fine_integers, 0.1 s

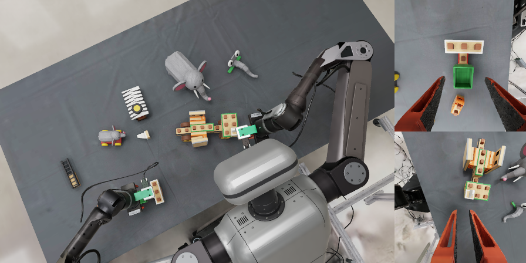R 246 -130 229, 16 29 -94, 96 -28 7, 21. L 255 342 112, -4 -18 -98, -98 19 0, 71. Camera 151 139 1281, 18 -10 -98, -49 -87 0
24630,-12952,22892,-23645,-17908,-4621,2098,25486,34198,11208,19087,-23060,1715,7101

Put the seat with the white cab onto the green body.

24643,-12962,22883,-23649,-17907,-4618,2092,25366,34227,10804,19113,-23041,1660,7248
